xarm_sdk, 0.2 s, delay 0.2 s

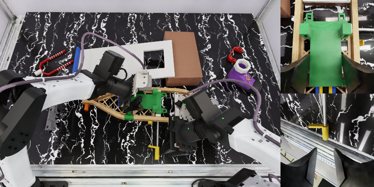R 122 -108 60, 0 53 -85, -6 -85 -53, 32. L 307 -27 35, -5 -83 -55, -100 5 2, 58. Camera -10 -11 724, 45 -1 -89, 0 -100 1
right.set_servo_cartesian([122.3, -107.8, 59.9, -147.9, 1.8, -2.7])
right.set_gripper_position(316)
left.set_servo_cartesian([307.0, -26.6, 35.5, 178.2, -56.4, -91.2])
left.set_gripper_position(576)

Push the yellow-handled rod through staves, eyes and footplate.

right.set_servo_cartesian([128.8, -91.0, 37.3, -148.6, 0.7, -3.7])
right.set_gripper_position(319)
left.set_servo_cartesian([306.9, -26.6, 35.5, 178.1, -56.4, -91.1])
left.set_gripper_position(445)
